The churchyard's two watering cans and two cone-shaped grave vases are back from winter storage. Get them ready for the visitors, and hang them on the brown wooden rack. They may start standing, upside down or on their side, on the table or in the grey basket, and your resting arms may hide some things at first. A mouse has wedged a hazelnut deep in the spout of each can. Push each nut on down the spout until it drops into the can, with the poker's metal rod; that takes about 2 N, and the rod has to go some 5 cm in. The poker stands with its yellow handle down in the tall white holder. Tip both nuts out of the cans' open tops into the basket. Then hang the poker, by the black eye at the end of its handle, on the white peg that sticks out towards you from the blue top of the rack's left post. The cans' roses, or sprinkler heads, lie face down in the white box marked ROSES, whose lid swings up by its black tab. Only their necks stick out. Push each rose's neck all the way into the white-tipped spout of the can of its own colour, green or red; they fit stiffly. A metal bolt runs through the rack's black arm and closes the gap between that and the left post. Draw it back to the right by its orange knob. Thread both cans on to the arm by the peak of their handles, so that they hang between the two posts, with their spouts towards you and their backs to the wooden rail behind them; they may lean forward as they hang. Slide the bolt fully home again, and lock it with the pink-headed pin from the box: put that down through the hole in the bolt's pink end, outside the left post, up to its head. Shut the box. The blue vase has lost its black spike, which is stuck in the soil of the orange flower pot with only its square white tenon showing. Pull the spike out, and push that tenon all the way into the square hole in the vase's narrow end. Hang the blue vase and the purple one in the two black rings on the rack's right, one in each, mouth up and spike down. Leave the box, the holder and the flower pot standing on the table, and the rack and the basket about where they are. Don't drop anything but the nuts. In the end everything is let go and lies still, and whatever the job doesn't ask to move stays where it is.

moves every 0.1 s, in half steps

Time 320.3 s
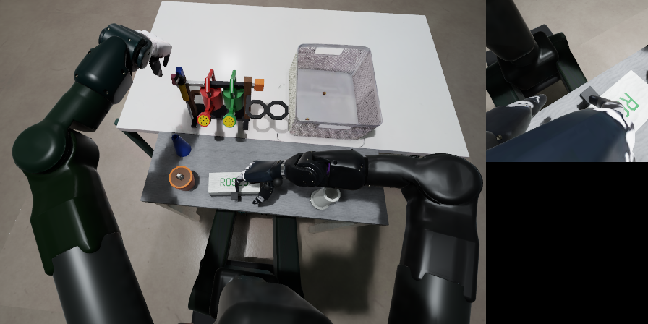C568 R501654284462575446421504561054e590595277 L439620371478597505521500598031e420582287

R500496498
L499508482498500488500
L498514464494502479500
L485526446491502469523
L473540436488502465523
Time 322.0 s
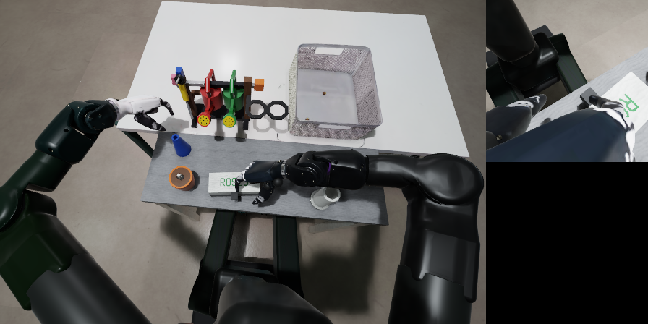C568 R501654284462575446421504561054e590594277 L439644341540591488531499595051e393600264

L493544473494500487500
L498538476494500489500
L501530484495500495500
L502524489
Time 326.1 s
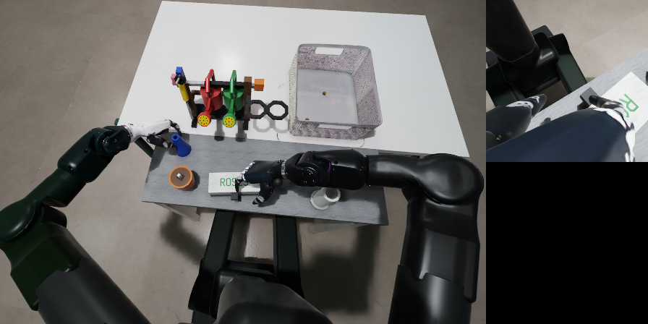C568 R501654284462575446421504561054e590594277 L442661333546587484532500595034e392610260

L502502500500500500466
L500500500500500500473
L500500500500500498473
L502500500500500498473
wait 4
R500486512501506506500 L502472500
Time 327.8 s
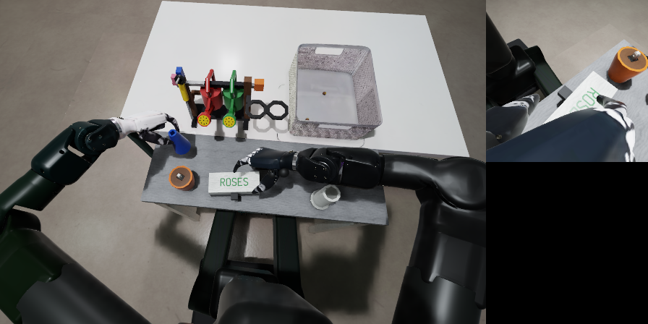C568 R500643293440567457434489574070e595593275 L447642327547587485536496593032e387600255

R501470528501518516500 L530428473510508498490
R501484518500512510500e507492495 L519446483508506499490
R501486520500514510500e506490497 L522444488510506498490
R502480524502516512500 L532440487510506498490
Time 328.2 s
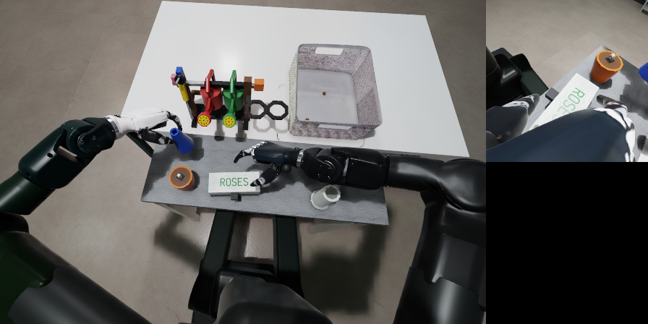C568 R500639298429561464444483581070e597593274 L452633323548587487540491591032e386596254

R500470526503516516500 L542428483512508498490
R501482518500512512500 L529444489510506498490
R501488518500512510500 L532448495510508498490
R500486524500516512500e502498498 L542444499510508498490
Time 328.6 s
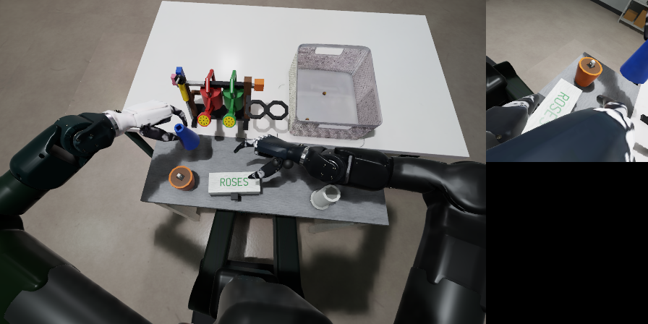C568 R500634303420553472454476585070e599594273 L458623321548587491543486589032e387593255

R501480528501518516500e502496498 L555434501512510498490
R503488516500510510500 L545448501510510496490
R499484516500510510500 L546454509510510496490
R498480523500514514500 L553456516510510498490
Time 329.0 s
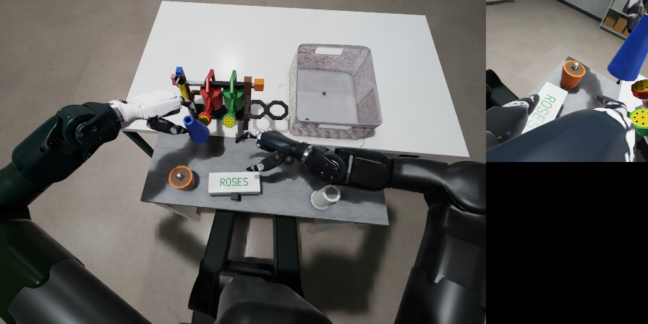C568 R500630308414546480464472589070e599594273 L467614322549587493548480585032e390592260

R498478527501518518500 L564450522512510496490
R499490516500512510500 L547460517510508496490
R499490520500514512500e494504503 L548466522510508498490
R497482533501522518500e491508506 L554470532510508498490e538486544
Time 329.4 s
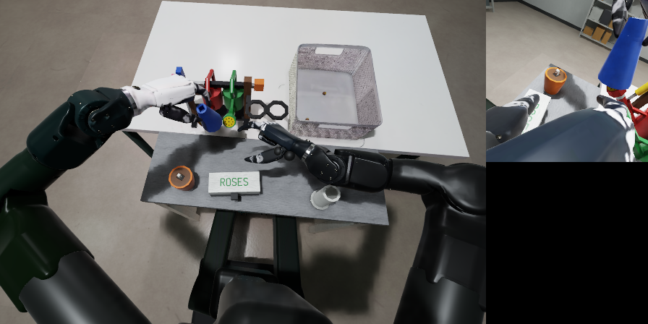C568 R501625313407536492479468592070e599596273 L476609327550586495552474582032e396592268

R496486525500516514500 L549472524508508499490e532484535
R492482524501514518500 L544474523508508499490
R491478534500522524500 L543476529510508498490
R492478540501526528500 L532484521506504499490
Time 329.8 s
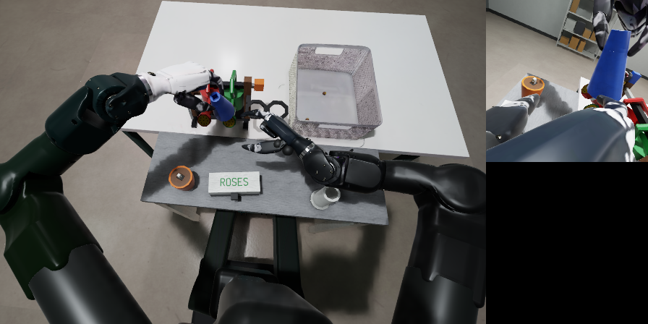C568 R500620320403523507498464593070e598599274 L484605332551586497555470578032e401591274

R490482538500526526500 L517492505
R490486540498524527500e468534513 L504492501
R488488536500522524500e466532514 L500494500
R487494520500512514500 L500494500
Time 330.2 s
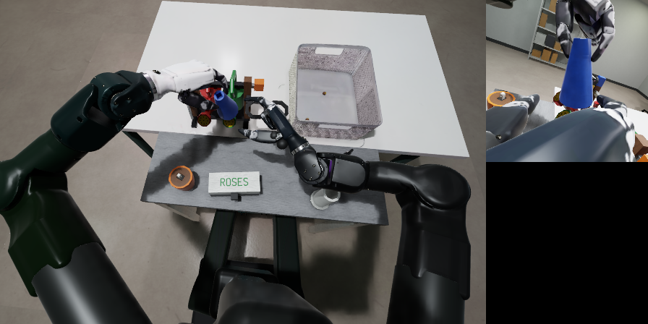C568 R500616328403506524520464591070e593605276 L485605332551586497555470578032e403591275

R484498515498510512500 L498494500
R487496520498512514500 L498494502e497484496
R488498514500508512500 L498494500e497482496
R483502507499502506500 L498492500
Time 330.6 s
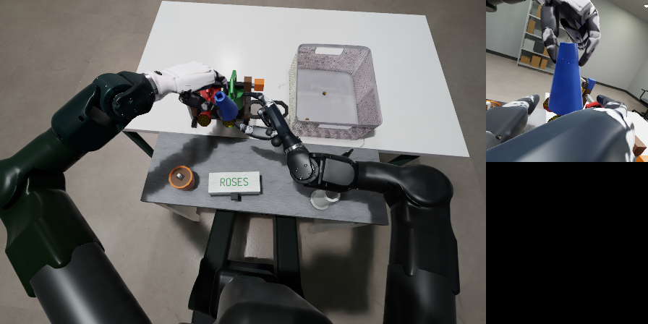C568 R499615332405500530528466590070e589609277 L485606332551586497555470578032e403590275

R483502505 L498490500
R481498505500500502500 L498490500
R481498505500502502500e480520503 L498492500
R481498505e480520503 L500492500
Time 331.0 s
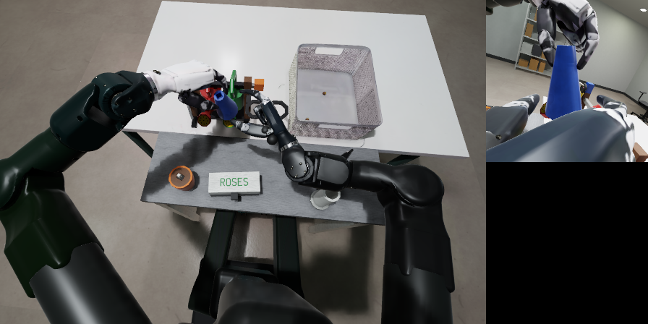C568 R496613333405496531530467589070e587610278 L485606332551586497555470578032e403589275

R481508505498502500500 L500492500
R487514504 L500492500
R492512501 L500492500e497486496
R498510502 L498492500e497486496
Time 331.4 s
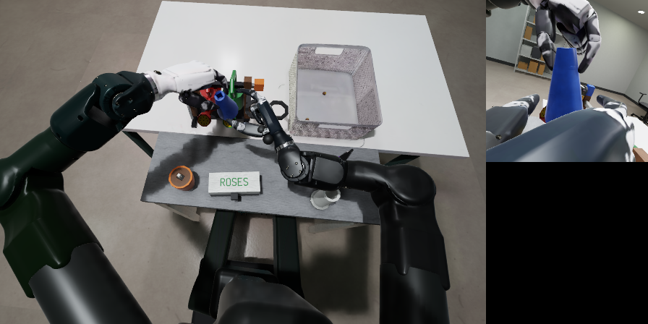C568 R494613333405495531531467589070e585612278 L485606332551586497555470578032e403589275

R500510502 L496490501
R500510502 L498490500
R500510502 L500492500
R498510502 L500492500
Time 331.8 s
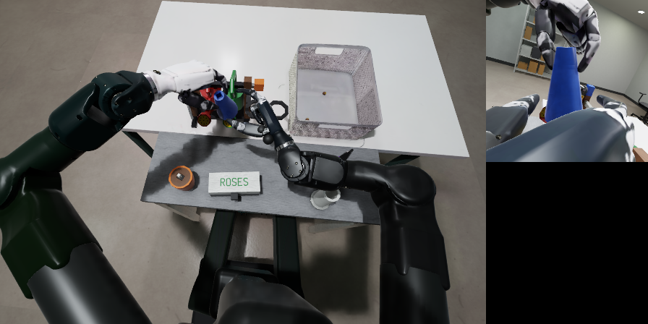C568 R494613333405495531531467589070e585612278 L485606332551586497555470578032e402588275

R498510502 L500492500
R498508500 L500494500
R500508500 L500494500
R500506502 L500494500
R498506500 L500494500
R498506500 L500496500
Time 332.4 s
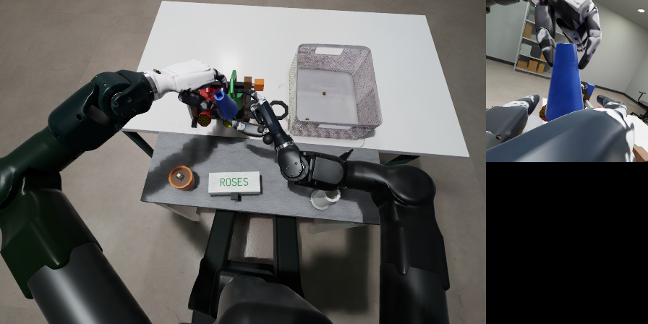C568 R494614333405496531531467589070e584612278 L485605332551586497555470578032e402588275

R500506500
R498506500
R498506500
R500506502
R500506500
R498506500
R498506500
R498506500
R498506500
R500506500
R500504500
